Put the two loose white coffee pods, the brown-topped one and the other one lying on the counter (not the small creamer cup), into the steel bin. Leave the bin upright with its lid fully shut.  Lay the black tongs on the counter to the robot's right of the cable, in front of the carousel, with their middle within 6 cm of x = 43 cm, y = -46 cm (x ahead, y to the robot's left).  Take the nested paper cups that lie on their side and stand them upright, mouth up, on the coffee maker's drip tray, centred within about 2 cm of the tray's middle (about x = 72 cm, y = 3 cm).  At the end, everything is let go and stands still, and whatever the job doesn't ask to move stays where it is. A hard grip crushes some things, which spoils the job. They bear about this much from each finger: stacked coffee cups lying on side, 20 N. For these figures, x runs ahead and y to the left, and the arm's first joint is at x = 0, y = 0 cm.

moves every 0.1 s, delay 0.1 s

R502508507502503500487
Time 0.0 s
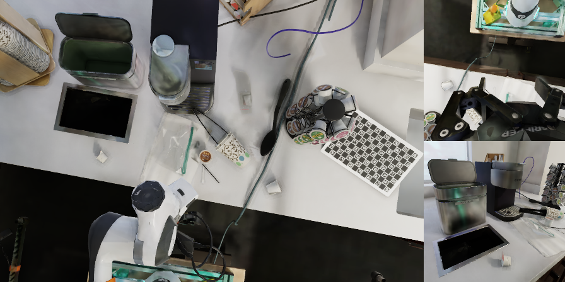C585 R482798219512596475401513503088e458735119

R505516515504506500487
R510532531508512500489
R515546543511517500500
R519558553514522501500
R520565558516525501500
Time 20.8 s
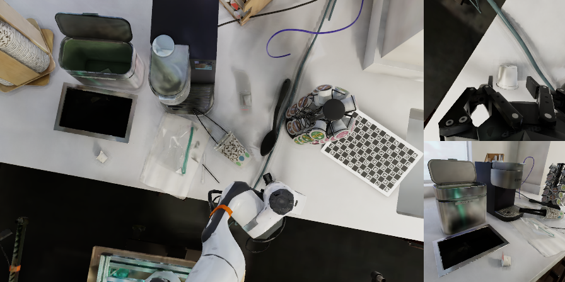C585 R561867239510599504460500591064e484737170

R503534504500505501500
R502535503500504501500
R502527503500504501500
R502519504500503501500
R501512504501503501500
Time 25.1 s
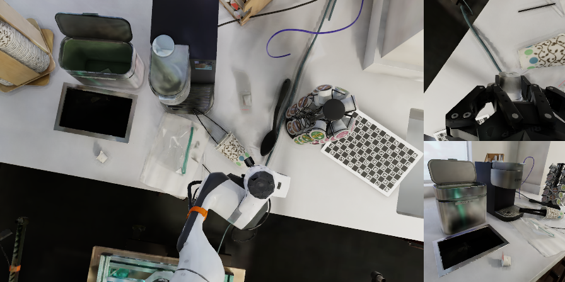C585 R537843256510599508445499584041e473732159

R414462522502478498490
R416462521502478498490
R418461521502478498490
R419461522502478498490
R420460523502477498490
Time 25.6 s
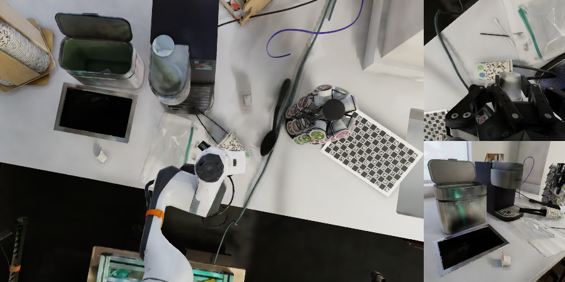C585 R505833269509599514425498566041e466731153

R421459526502477498490
R421459528502477498490
R422459529502476499490
R422460530502476499490
R423461532501476499490
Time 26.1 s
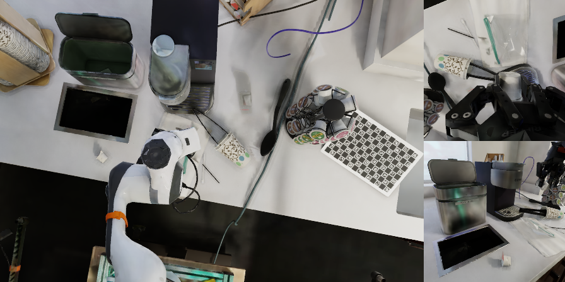C585 R473821282508598520410499543041e462731154

R423463535501476499490
R425466541501477499490
R427468546501479499490
R433473555502482498490
R438477564502484498490
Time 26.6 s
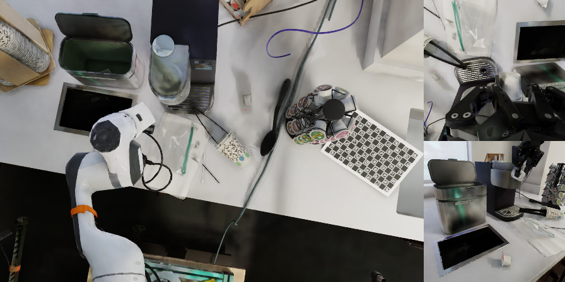C585 R442811297503597525402498519041e460733164

R446483573503488497490
R451487581503491498490
R457492587504495498490
R460494591504498498490
R466502586503499498490
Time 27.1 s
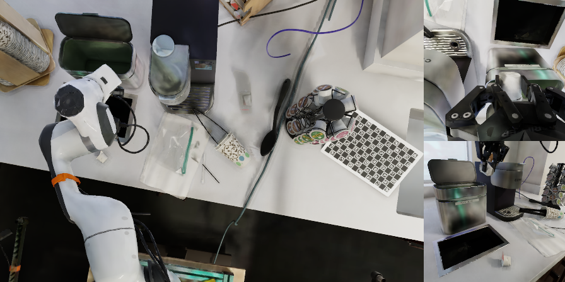C585 R423810324501595531400499507041e457743188

R470509580
R482523563
R492533549500501499490
R500538534499501498490
R503537524498500498490
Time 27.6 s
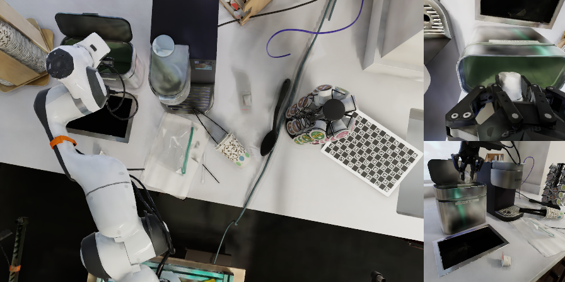C585 R415825345500595530400498508041e452763210

R503532518498500498490
R502528514498499498490
R502526513499498498490
R502526512499498497490
R502527512499498497490
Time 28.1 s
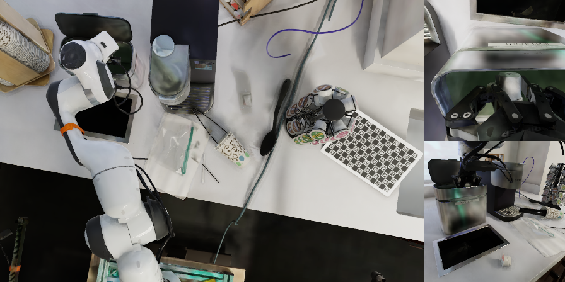C585 R416844349500597525400498510041e451776218

R502528513499497497490
R502522512499497498490
R502516511500497498490
R501504509500497498490
R501494507501496497490
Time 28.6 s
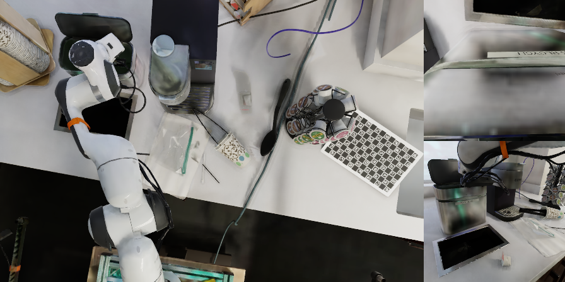C585 R416859352500598521401498511041e450785222

R500487506501496497490
R500483504501496497490
R501482502501497497490
R501482502501497497490
R502483501501497497519
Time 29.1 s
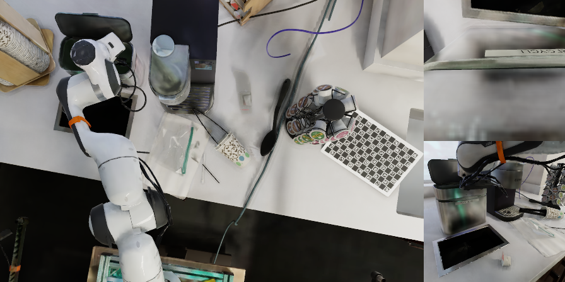C585 R416860353500598521401498510041e449789223

R502483501501497497519
R501484501501497498519
R501488500500498498513
R501494498
R501498497
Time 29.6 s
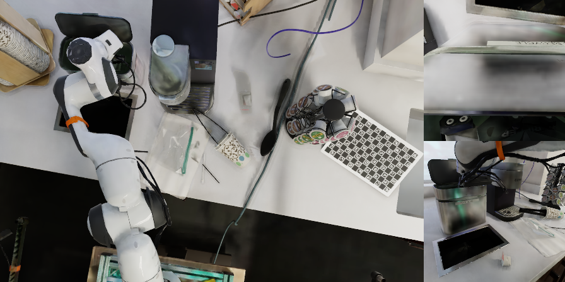C585 R416856353502597523400500507060e448789223

R500501498
R500502498
R500502498
R499501499
R499501499
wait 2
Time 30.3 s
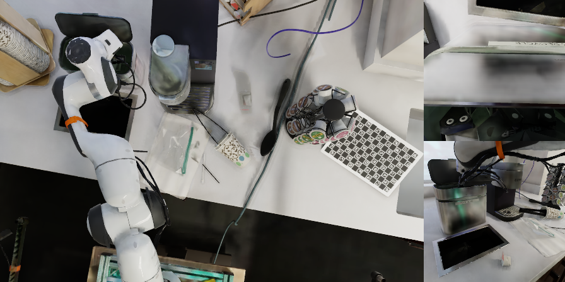C585 R416856353502598522400501507060e448788223

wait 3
R500489498501500500500
R500478496502500500500
R500459492504500500500
R500444489505500500500
R501434487506500500500
R502432485506501500500
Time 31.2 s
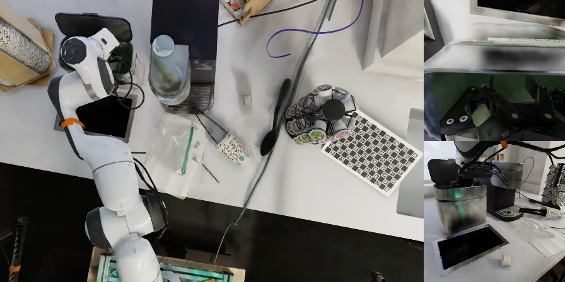C585 R416843352502597526400501506060e448780219

R503430483508501500460
R503430483511502500460
R508429496518500500460
R513428509525499500460
R521436526530497499462
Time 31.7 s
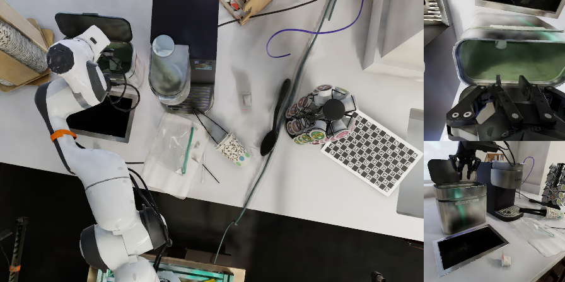C585 R416815352501591541400499504028e451764211

R526444538532495499471
R526452545532494499481
R524455549532492498491
R518468549528492498500
R511479548525493498500
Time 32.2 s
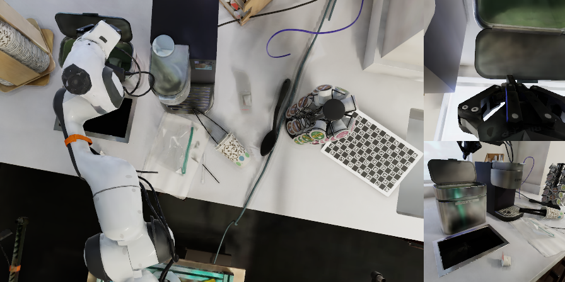C585 R427795368498569573400498498000e456759208

R502501545518494499500
R495517544512496499500
R491524534507497499500
R491523524505498499500
R490512507501498499500
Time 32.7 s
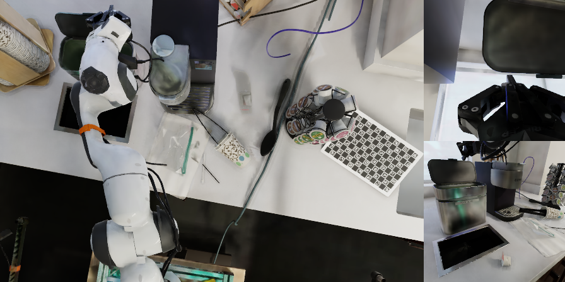C585 R429801378496561579400499495000e457766213

R491502493498498499500
R491495480493498499500
R490493468489498498500
R490495456485498499500
R490497448483498499500
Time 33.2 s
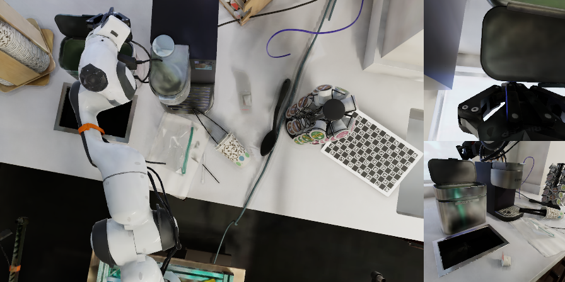C585 R428802374496567574400500495000e457764212

R491504443482498499500
R492509441482498499500
R492517442483498499500
R493522444484498499500
R494523449486498499500
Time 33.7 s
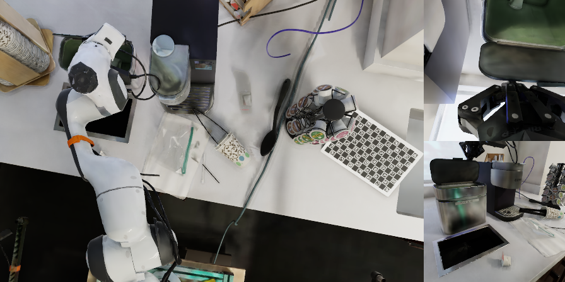C585 R427805357497581558400500495000e458755204

R494521455488498499500
R495512467493498500500
R496505479496498500500
R497499487
R497497491
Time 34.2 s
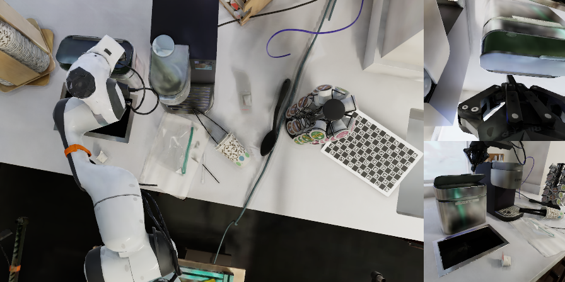C585 R426811347498587550400500495000e458751200

R496497493
R495497494
R496497495
R498497497
R499498498
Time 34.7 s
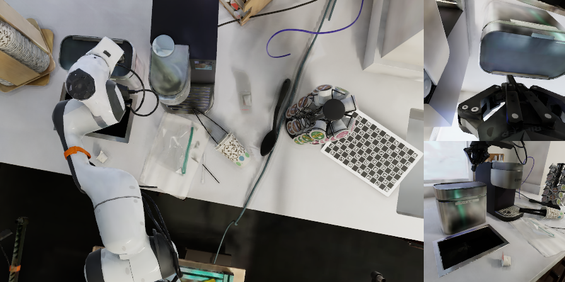C585 R425810346497587550400500493000e459750199

hold
hold
hold
hold
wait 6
R503501491499499500540
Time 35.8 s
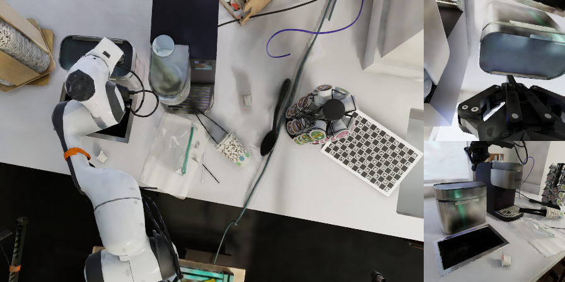C585 R425810345496587549400500493000e459748197

R506501480498498500540
R512502457496496499540
R517501436494494499540
R522501417493493499540
R525501404492492499540
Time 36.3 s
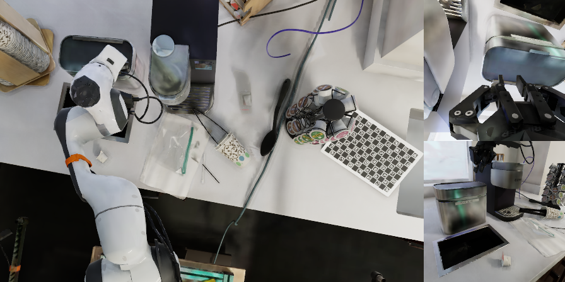C585 R429811334494590544401500488039e460743189

R533505400492491498532
R540509399493490497522
R552517408494488497513
R562522418496486498500
R573528434498484499500
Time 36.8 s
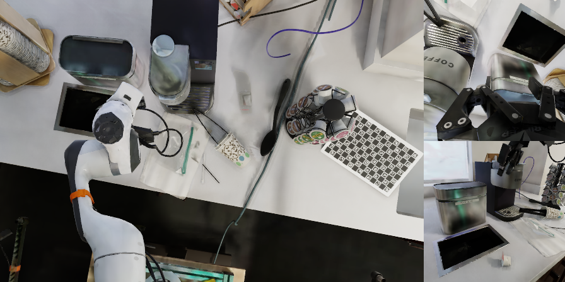C585 R442816302490594533404499473070e461733166

R579531448500483499500
R581533459501482500500
R579534467503481500500
R575536476503482499500
R572537484504483498500
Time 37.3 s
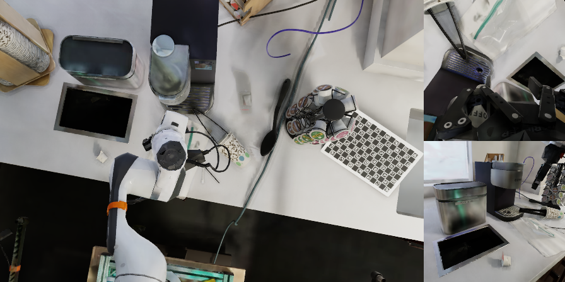C585 R473829284483595527413498451070e464731156

R563537497504486497500
R556538508505488497500
R549541520505490496500
R546543527505491495500
R545543533505493494500
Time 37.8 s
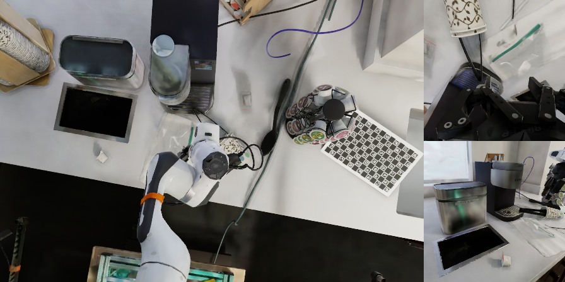C585 R493844281481595526422502437070e469732163

R545543538504494494500
R541538536504495494500
R536532534504496495500
R526520528504498496500
R518510522503499497500
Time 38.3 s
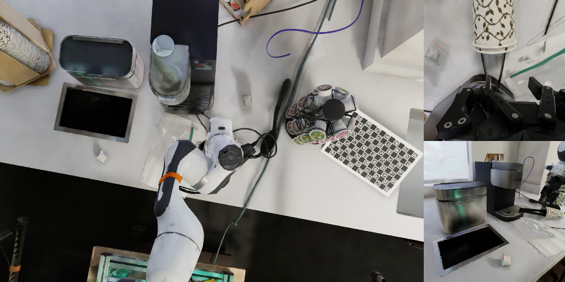C585 R505857288484595527428507431070e474736176

R512502518503500498500
R510498515503500498500
R509498513503501498500
R509499512503501499500
R507500510
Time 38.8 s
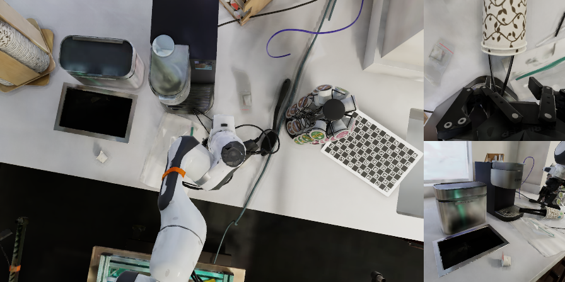C585 R506857290484595528428508431070e475738179

R506502507
R503502504
R501501502
hold
hold
